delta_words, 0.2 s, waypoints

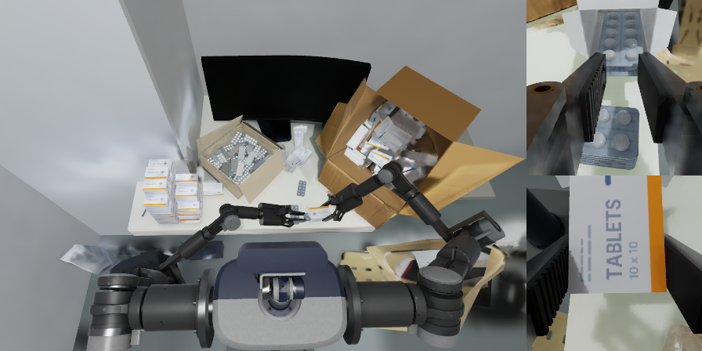R 254 1225 503, -50 86 -6, -12 0 99, 51. L 160 1232 489, 89 44 10, 11 0 -99, 22. Camera 1283, 0 87 49, 100 0 0

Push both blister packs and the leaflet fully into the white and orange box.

R right 0 close 1 L right 16 up 1 away 2 tipaway 0 close 6
